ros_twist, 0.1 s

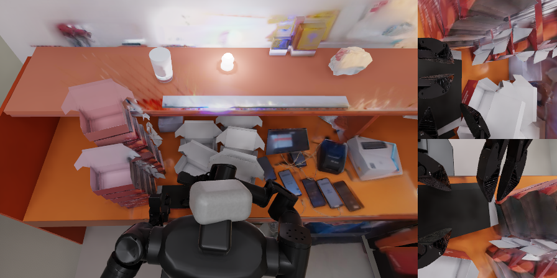R 302 165 109, 2 56 -83, 100 -4 0, 70. L 279 249 142, 81 7 -59, 10 -100 1, 18. Camera -101 19 1321, 52 3 -85, 9 -100 2

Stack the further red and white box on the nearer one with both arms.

right_twist: {linear: {x: 0.063, y: 0.009, z: 0.056}, angular: {x: 0.02, y: -0.06, z: -0.13}}
right_gripper: {position: 0.064}
left_twist: {linear: {x: 0.103, y: -0.009, z: 0.055}, angular: {x: -0.01, y: -0.08, z: -0.02}}
left_gripper: {position: 0.019}
